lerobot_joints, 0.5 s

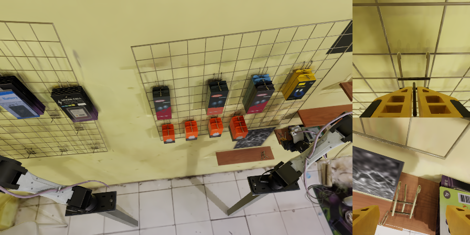R joints -63 134 33 42 -48 -69, 255 -621 94, 82 3 -57, 21 -94 26, 65. L joints 76 117 95 -32 62 57, 260 830 392, 92 6 -39, 2 -99 -12, 4. Camera -192 29 1144, 52 -3 -85, -10 -99 -2
{"right_j1.pos": -62.6, "right_j2.pos": 134.1, "right_j3.pos": 33.0, "right_j4.pos": 42.4, "right_j5.pos": -47.7, "right_j6.pos": -68.7, "right_grip.pos": 69, "left_j1.pos": 75.5, "left_j2.pos": 116.6, "left_j3.pos": 95.1, "left_j4.pos": -31.9, "left_j5.pos": 61.5, "left_j6.pos": 56.9, "left_grip.pos": 4}

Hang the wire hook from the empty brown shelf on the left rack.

{"right_j1.pos": -62.6, "right_j2.pos": 134.1, "right_j3.pos": 33.1, "right_j4.pos": 42.4, "right_j5.pos": -47.7, "right_j6.pos": -68.7, "right_grip.pos": 69, "left_j1.pos": 73.6, "left_j2.pos": 116.8, "left_j3.pos": 94.7, "left_j4.pos": -28.7, "left_j5.pos": 60.7, "left_j6.pos": 55.1, "left_grip.pos": 0}
